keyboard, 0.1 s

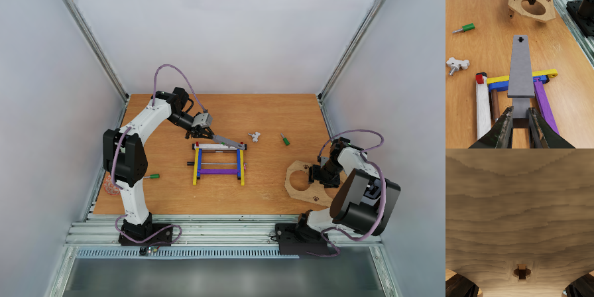R 403 802 297, -1 100 -7, 96 -1 -26, 64. L -48 658 447, 81 55 -20, -22 -4 -98, 14. Camera 858, 0 86 51, 100 0 0

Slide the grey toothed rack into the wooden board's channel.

R> a2 r1 w2 e4 x41 L> x14
